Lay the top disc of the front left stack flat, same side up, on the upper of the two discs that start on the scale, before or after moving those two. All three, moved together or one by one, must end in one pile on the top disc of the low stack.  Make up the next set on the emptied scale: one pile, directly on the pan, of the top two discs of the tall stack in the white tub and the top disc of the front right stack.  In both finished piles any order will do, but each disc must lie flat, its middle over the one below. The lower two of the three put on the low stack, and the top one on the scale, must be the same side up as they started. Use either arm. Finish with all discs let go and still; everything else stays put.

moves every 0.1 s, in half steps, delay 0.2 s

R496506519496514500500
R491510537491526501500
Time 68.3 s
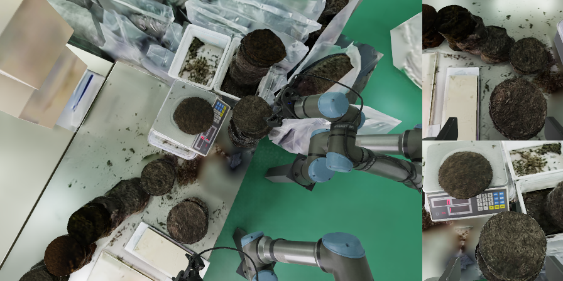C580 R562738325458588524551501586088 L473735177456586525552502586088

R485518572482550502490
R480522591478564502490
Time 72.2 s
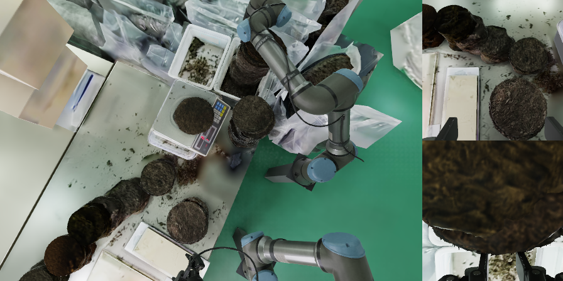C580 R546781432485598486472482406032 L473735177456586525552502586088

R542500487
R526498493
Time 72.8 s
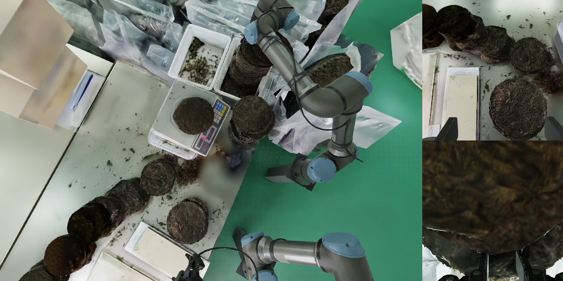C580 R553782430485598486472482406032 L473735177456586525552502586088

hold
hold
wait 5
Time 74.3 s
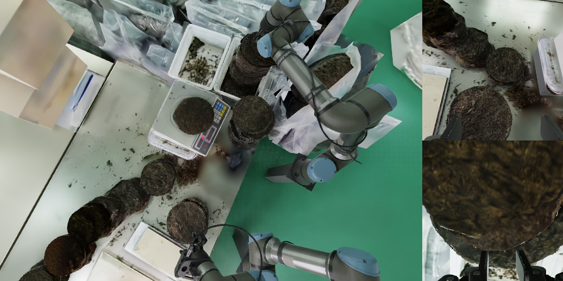C580 R563769423477597511481506402032 L478747200456582537539481590079

R606492429581474522507 L529576645538478489491
R606498432581472522500 L532576646538476489500
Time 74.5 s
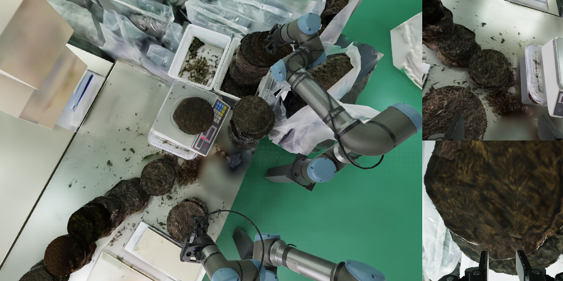C580 R575766414467586538489536407038 L481756217456578544530466589072

R599512439578472521500 L531574644536476489492
R591520446574474519500 L531574644537476488500
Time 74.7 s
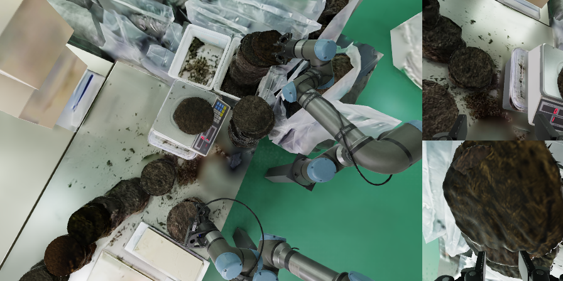C580 R583766409459576551492553416039 L483761227455574549524457587070

R578536459569476518500 L531576644538476489491
R569546470565478515500 L532576646538476489495
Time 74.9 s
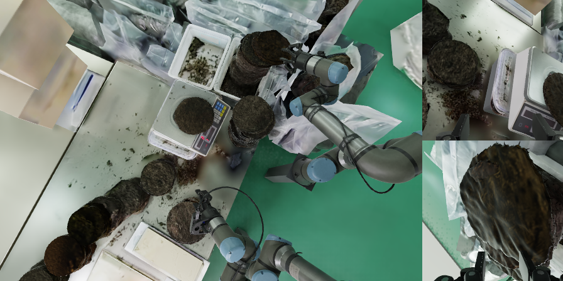C580 R592766403450558564495572431039 L486767240453570554516446583065

R554558484557480515500 L531576644536476489491
R547564491554482513500 L531576644536476489500
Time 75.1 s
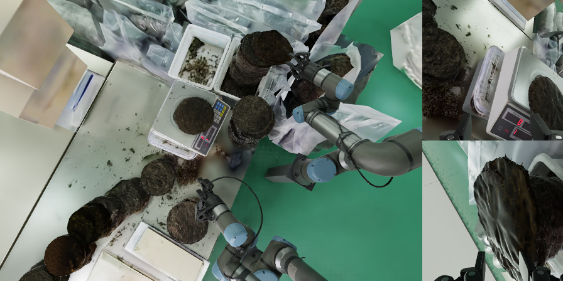C580 R600770399440535572494588453039 L489776256450563560505433574058

R532560501540486510500 L531574644538476489495
R522550505530488507500 L532574646538476489500
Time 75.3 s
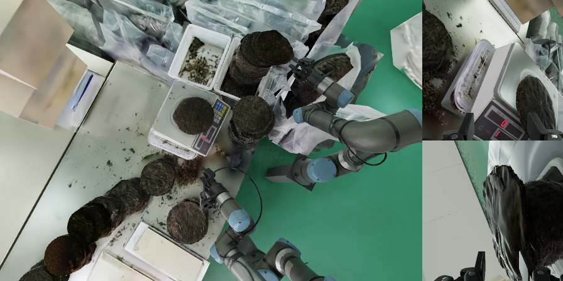C580 R605776398434519573492595468039 L492783270448558563498425567054

R508526505515494505500 L531574644538476489500
R504512502507498503500 L531574644537476488500
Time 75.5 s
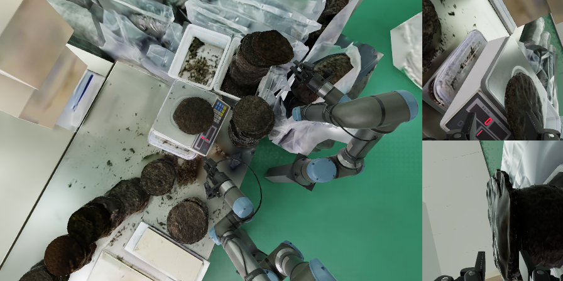C580 R607780398432511572492597477039 L494788280445553565492420559054

L531572637536478489500
L530568631534480490500
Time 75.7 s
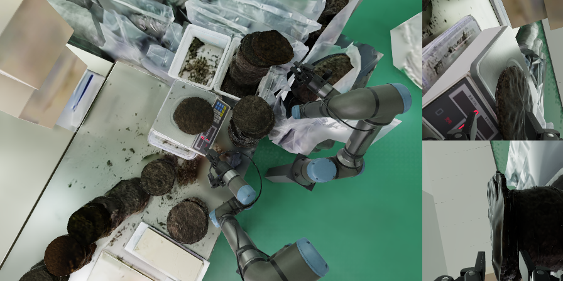C580 R608782399431507572491598481039 L497794293442547566485413548053

L522552597526484493500
L516538573520488494500
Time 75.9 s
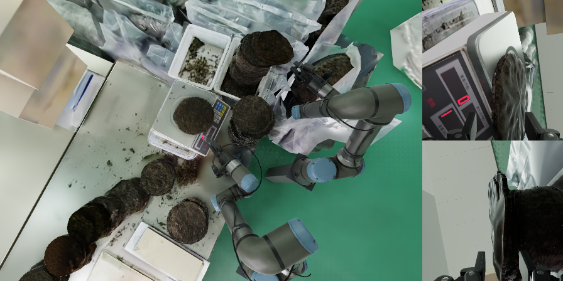C580 R608782399431507572490598482039 L500801306439541567479409536053

L507518533508494497500
L503508515
